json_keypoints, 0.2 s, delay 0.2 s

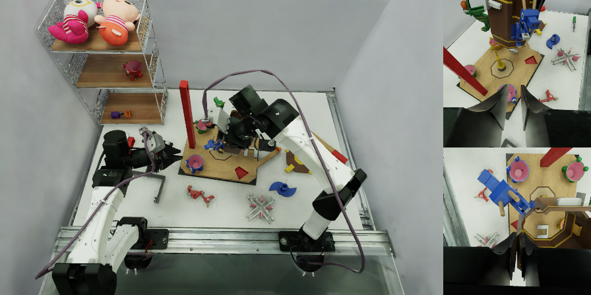R 254 -14 276, 18 54 -82, 98 -14 12, 4. L 227 160 249, 38 -91 -16, -92 -38 -7, 20. Camera -160 31 953, 51 -2 -86, 1 -100 3
{"right": {"points": [232.9, -79.3, 374.3, 242.6, -12.4, 274.5, 266.2, -15.8, 277.4]}, "left": {"points": [181.0, 269.6, 268.0, 208.4, 152.7, 247.8, 245.7, 168.0, 250.5]}}

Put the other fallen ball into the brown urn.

{"right": {"points": [252.8, -65.3, 377.0, 264.9, 1.3, 277.5, 284.6, -1.4, 280.0]}, "left": {"points": [180.9, 269.5, 267.9, 208.5, 152.8, 247.7, 245.1, 167.8, 250.3]}}
